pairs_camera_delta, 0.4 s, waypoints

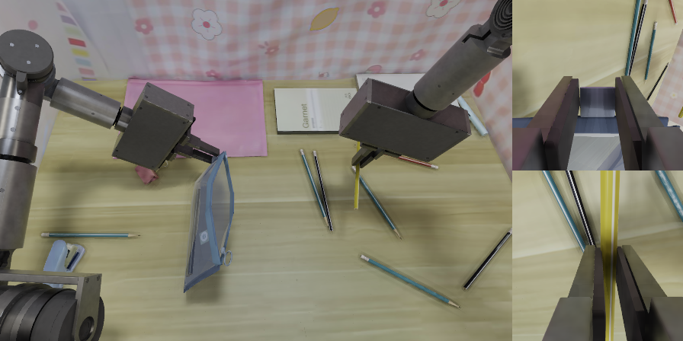R 186 -19 547, -21 44 87, 96 28 9, 6. L -90 -31 592, 80 33 50, 59 -54 -60, 17. Camera 586, 2 -49 -87

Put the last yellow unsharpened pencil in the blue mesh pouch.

R: position x=-152 y=-14 z=-42 rotation rx=+2.9 ry=-9.4 rz=+0.7 grip=-6 | L: position x=+0 y=+0 z=+0 rotation rx=+0.0 ry=+0.1 rz=+0.0 grip=-17
